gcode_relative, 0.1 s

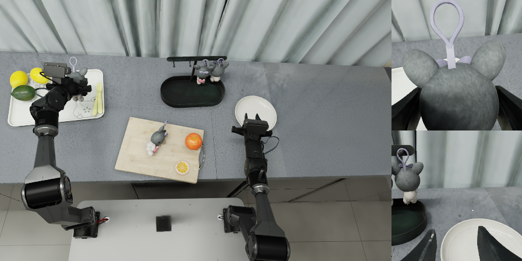R 333 -323 173, 98 -13 -18, -12 -99 7, 31. L 458 323 187, 84 -6 -55, -7 -100 -1, 59. Camera -122 -1 984, 43 -12 -89, -4 -99 12

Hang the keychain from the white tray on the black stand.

T1 G91 G1 X0.0 Y0.0 Z0.0 A0.2 B0.0 C0.0 S30.2
T2 G91 G1 X-1.9 Y-28.4 Z-0.8 A0.1 B-2.1 C-2.4 S30.1
